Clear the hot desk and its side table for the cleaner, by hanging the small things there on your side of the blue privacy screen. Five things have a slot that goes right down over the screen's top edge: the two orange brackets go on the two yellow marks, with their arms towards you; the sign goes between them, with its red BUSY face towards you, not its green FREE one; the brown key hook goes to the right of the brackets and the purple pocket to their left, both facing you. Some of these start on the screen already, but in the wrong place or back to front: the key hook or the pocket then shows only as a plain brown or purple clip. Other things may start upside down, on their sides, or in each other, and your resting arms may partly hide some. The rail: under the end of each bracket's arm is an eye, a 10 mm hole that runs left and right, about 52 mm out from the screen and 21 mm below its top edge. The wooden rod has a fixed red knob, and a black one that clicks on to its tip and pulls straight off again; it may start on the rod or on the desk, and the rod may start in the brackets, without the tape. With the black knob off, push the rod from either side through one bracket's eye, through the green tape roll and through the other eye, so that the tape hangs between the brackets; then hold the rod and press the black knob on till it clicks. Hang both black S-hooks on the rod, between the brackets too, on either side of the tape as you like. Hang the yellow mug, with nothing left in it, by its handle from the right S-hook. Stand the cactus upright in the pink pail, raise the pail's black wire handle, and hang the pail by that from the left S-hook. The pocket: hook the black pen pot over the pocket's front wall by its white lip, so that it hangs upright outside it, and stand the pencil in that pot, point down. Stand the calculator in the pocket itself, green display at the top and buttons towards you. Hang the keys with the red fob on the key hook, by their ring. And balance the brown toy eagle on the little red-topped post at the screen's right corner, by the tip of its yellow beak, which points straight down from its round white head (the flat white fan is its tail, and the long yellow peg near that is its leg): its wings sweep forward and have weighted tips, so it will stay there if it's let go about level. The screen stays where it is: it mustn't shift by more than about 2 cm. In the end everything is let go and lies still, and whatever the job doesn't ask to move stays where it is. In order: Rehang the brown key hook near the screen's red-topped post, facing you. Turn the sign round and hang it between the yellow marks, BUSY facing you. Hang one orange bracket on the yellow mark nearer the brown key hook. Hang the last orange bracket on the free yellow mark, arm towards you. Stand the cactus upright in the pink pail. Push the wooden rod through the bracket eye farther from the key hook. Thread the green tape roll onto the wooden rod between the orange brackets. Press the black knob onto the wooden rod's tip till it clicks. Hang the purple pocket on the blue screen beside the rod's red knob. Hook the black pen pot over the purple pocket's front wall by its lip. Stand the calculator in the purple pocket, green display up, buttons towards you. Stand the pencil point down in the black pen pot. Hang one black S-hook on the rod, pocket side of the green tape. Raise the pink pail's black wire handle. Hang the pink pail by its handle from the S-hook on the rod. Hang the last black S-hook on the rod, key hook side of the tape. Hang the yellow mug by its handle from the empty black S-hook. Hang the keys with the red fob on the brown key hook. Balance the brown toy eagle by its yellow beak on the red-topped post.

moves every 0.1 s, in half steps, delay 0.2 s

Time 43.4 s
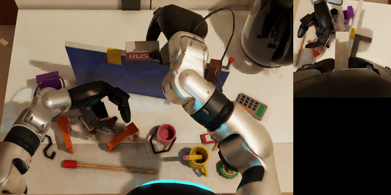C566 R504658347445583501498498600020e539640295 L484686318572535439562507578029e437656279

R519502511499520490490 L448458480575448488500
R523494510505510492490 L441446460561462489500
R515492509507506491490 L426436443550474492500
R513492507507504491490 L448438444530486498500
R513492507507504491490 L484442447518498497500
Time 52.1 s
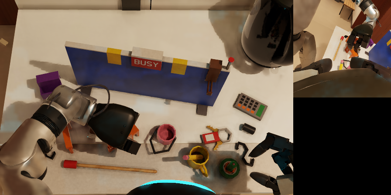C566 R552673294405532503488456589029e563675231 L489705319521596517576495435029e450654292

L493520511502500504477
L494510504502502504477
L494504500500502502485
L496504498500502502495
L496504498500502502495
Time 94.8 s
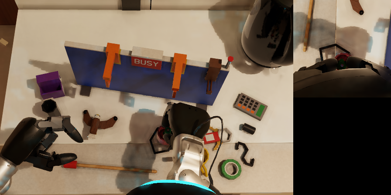C566 R514704321455589505497493600014e545679265 L467673303588547492529461587023e424632261

R498514504490500503490
R498516504490500503490
R500514506492500503490
R500508504494500502490
R500506500
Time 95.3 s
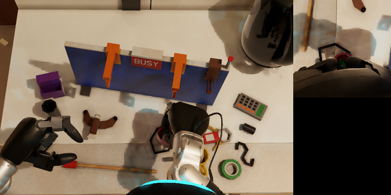C566 R514707321454589500497499600014e544679266 L467673303588547492529461587023e424632261

R502506498
R502506498
R502506498
R502506498
R502506498
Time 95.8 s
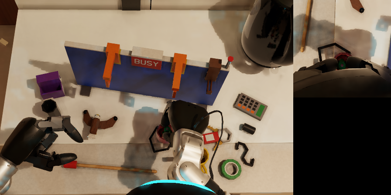C566 R514707322454589499497499600014e544679266 L467673303588547492529461587023e424632261

R502506498
R502504496
R502506496
R502506496
R502506496
R502504496
R502504496498500500520
R502504496498500500520
R500504496498500500515
R498494506504500500511
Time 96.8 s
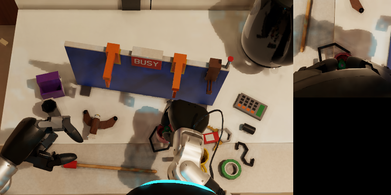C566 R514708322454589497497501600016e544679266 L467673303588547492529461587024e424632261

R498492506504500500508
R498492506504500500507
R498492506504500500506
R498492504504500500505
R498494504504500500505
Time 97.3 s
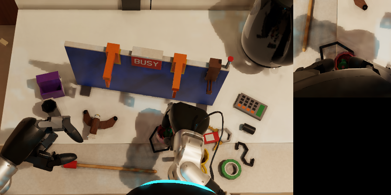C566 R515709321454588496497503600023e544679266 L467673303588547492529461587024e424632261

R518490503502500500505 L492528503497492516506
R538486503500500500505 L484556503495482535506
R547468486493498509505 L478580502492476549507
R538454469485494519505 L476590500488474555507
R530432444480492534505 L476588500488474555508
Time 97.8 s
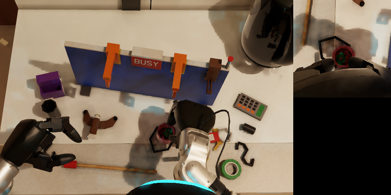C566 R520706322454589497497502600023e549678265 L464680303580559498526467591025e424632261

R527416426475490542505 L476582500490476553507
R530402414482492550505 L478576500490478549506
R531400409486492553505 L482572501491480545506
R534406417498494550505 L484570501491480547505
R535416429503496546505 L486568501491480547505
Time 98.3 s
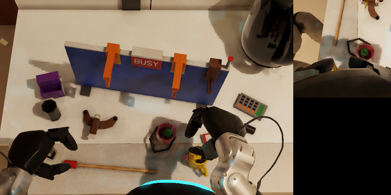C566 R528689306432571483490514598023e561676258 L459697304553585505518484597027e425635262

R538430441511496539505 L490560499493482545505
R540440451517498535505 L488556499493482541505
R543452463522498530500 L490534499496488526505
R544462469526498528500 L494514498499496514505
R546474476530498524500 L498500498500500506505
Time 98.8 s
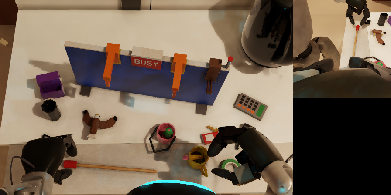C566 R535675295414550486487504599024e563677244 L458709304528596505509493599027e425645265

R549486482532498522500 L506498500500502500505
R550496494538496519500 L508498499500502498505
R550504500541496517500 L508500499500502498505
R551510506543494513500 L506500500500502498505
R549514510543494511500 L504500500500502500505
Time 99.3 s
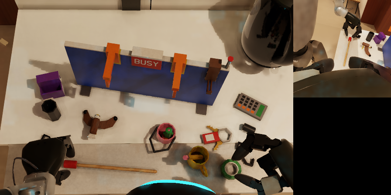C566 R546672293407536498488474596024e555680237 L457710304523597504507494600028e426646265

R533510508529494508500 L502500500500502500505
R516504499512496505500 L502500500500500500505
R504498494 L500500500502500500505
R502496494 L500500502502500500505
R502496494 L498498502
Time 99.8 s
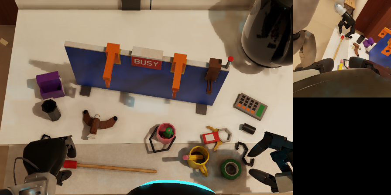C566 R551674295406533502487457589024e554681239 L458710303524597504508494600028e426647265

R502496494
R502498494
R502500496
hold
hold
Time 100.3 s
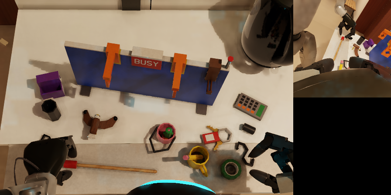C566 R552673295405532502487456589024e554681238 L458710303524597504508493599028e426647265

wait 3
L500518500
L498536502
L498542502498500502496
L498538498
L498524496498502500479
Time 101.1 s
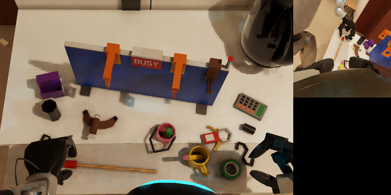C566 R552673294405532502487456589024e554681238 L457714305524597506507492599028e427649265

L500514494498502500480
L504506494498502500487
L506504494496500498494
L506504494496500498494
L506506494496500498494
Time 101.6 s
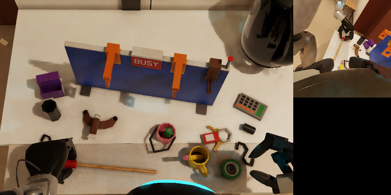C566 R552673294405532502487456589024e554681238 L457716305523597506508492599017e427650265

L504486494
L502466496
L492444499
L481430507
L471424510
L479424510
L487448511
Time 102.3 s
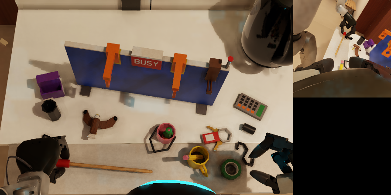C566 R552673294405532502487456589024e554681238 L453707304522598503508495600017e425643264

L499474508
L507492508
L500494506
L500494506
L500494506
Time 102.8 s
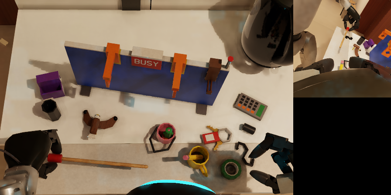C566 R552673294405532502487456589024e554681238 L451700304524597503508495600017e424634263

L498496506
L498496504
hold
hold
hold
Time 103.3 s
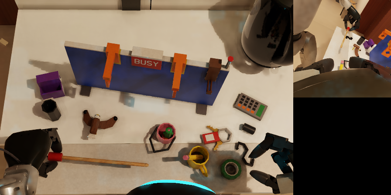C566 R552673294405532502487456589024e554681238 L451700305524597504508494600017e425634263

hold
L466476531506502500490
L434450559510504499490
L412434587512506499490
L411430599512506497490
L412434605512506497490
L410434611512504499490
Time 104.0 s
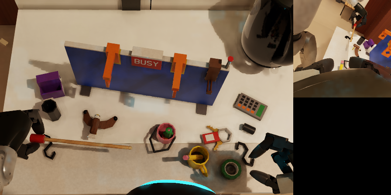C566 R552673294405532502487456589024e554681238 L440692315525596508509489599017e425629262

L429444602510504499490
L435446593512502501490
L455460572508502501490
L468470557506500502490
L477474544506498504490
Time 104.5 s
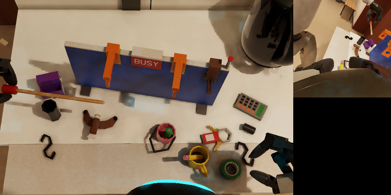C566 R552673294405532502487456589024e554681238 L427680338529595515514481597017e427637270

L489480539506498502490
L498486528
L501490520504498500490
L507492514
L511494513504500498490
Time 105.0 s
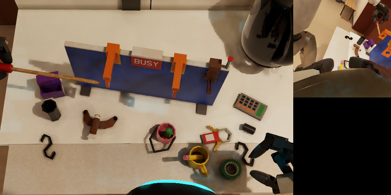C566 R552673294405532502487456589024e554681238 L425676347527595518515478596017e431642279

L507492510
L507492508
L505492508
L505492508
L500492506
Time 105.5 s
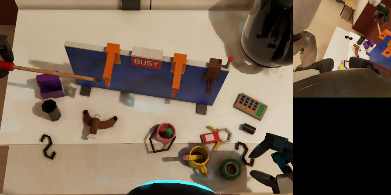C566 R552673294405532502487456589024e554681238 L426676348528594518515478596017e432642280

L502492506
L500494504
L500496504
hold
hold
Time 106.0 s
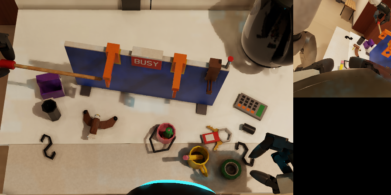C566 R552673294405532502487456589024e554681238 L426676349528594519515476596017e432642280

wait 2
L502498498
L502496498
L502496498
L500498498
L504500496
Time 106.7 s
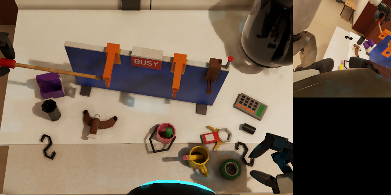C566 R552673294405532502487456589024e554681238 L427675349528594519515476596017e432641280

L510500495
L514500495
L516500495
L508500495
L508500495
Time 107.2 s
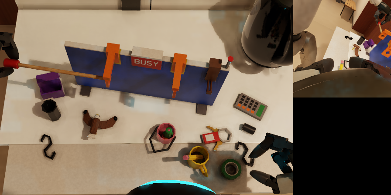C566 R552673294405532502487456589024e554681238 L429675348528594519515476596017e430640278

L510500497
L508500497
L510502497
L508502495
L506502496
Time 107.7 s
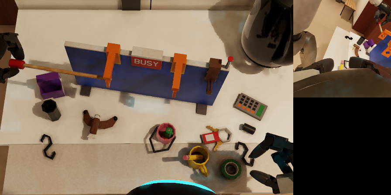C566 R552673294405532502487456589024e554681238 L432675348528594519515476596017e430640277

L502502496
L496500496
L494500496
L494502496
L496502496
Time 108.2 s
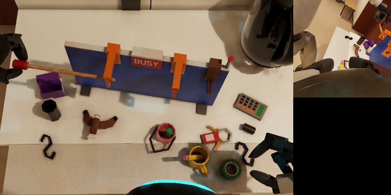C566 R552673294405532502487456589024e554681238 L433675348528594520515475596017e429639276

L496500498
hold
hold
R504502506486514507515
R509502509471528512515
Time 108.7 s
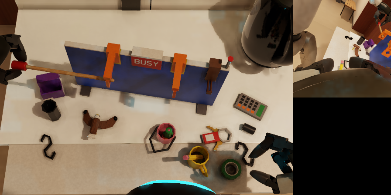C566 R552673294405532502487456589024e554680238 L433675347528594519515476596017e429639276

R515518515456542507527
R519534519450550500524
R520572521451554486526
R520600523450556474520
R511622519457548463515
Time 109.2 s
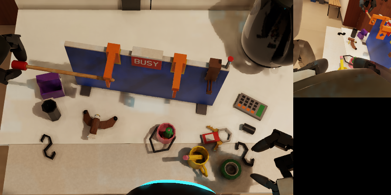C566 R554679297407531520515484597046e552681235 L433675347528594519515476596017e429639276

R505626518465542457511
R499610512473530460508
R495590508479520465507
R494566506486514471506
R492556505488510475505
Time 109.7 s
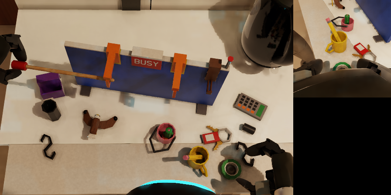C566 R555703300427560533541500591056e545681233 L433675347528594519515476596017e429639276

R494534504493506484505
R496516502497502490505
R498504502500500496505
hold
hold
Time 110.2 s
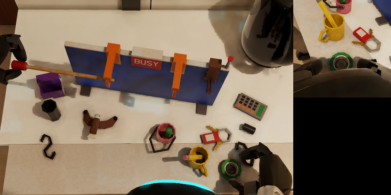C566 R554710300434568533546501589057e542682233 L433675347528594519515476596017e429639276

hold
hold
hold
hold
hold
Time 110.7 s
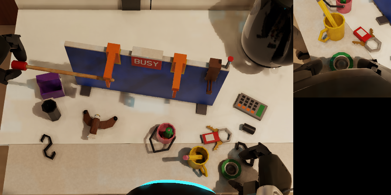C566 R554710300435568533545501589057e542682233 L433675347528594519515476596017e429639276

R494508502
R492516505
R490522503
R490520503500498500500
R494514500
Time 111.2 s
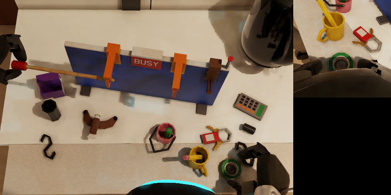C566 R554712301435569533545500589057e542682233 L433675347528594519515476596017e429639276

R494514502498498500496
R492514503
R490516505
R490514503
R494508502500500502477
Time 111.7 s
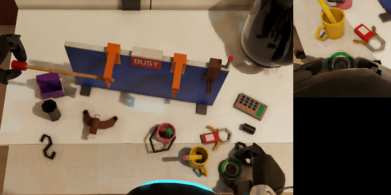C566 R552715301436569532545500589057e541682234 L433675347528594519515476596017e429639276

R498504500500500500477
R498502500500500500484
R498502500500500502492
R498502500500500502492
R498502500500500502492
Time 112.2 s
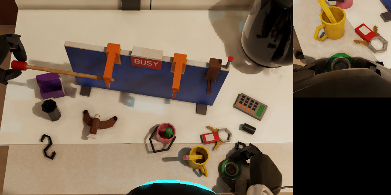C566 R552716302435569532545500589044e541682234 L433675347528594519515476596017e429639276

hold
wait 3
R500490498
R500480498
R500468498
R502462502
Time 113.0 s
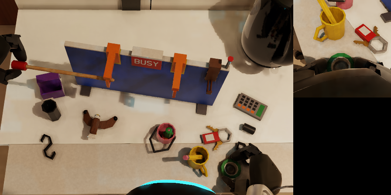C566 R551715302434568532545502589044e541682234 L433675347528594519515476596017e429639276

R504474500
R504486500
R504492500
R504494500
R504494500
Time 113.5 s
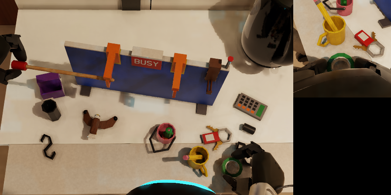C566 R551711302434568532545502589044e541682234 L433675347528594519515476596017e429639276

R502496500
hold
hold
R502496502502500500490e506500500
R503490510508500499490e522498498
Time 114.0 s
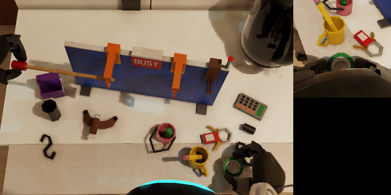C566 R551711302435569533545500589044e542682234 L433675347528594519515476596017e429639276

R501480520514500501490e540496497
R498476522514500505490e556490498
R491480517511500509490e566486499
R491490509505502510490e572480499
R488504495497500508490e566476501
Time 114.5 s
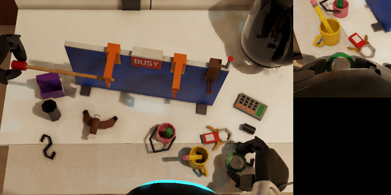C566 R553707305437568537544493589044e550680233 L433675347528594519515476596017e429639276

R493514484488502505490e560474504
R497518480486502503490e548476504
R499514484488504503490e530484504
R500506494494504502490e512494503
hold
